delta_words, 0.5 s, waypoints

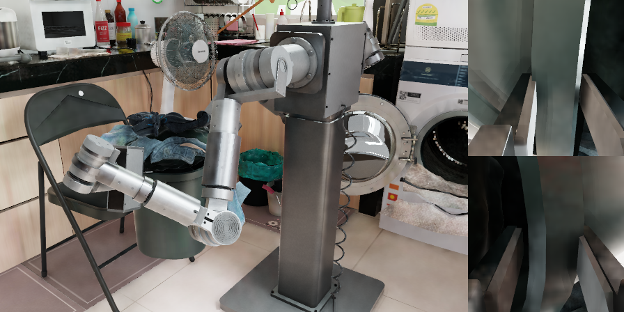R -96 428 1263, -51 62 -59, 37 78 51, 24. L -226 421 998, 25 34 91, 6 -94 34, 21. Camera 1064, 0 34 94, 100 0 0

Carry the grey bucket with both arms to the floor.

R left 5 down 25 near 10 tipnear 1 ccw 1 tipright 1 close 6 L left 5 down 25 near 10 tipnear 1 ccw 1 close 6
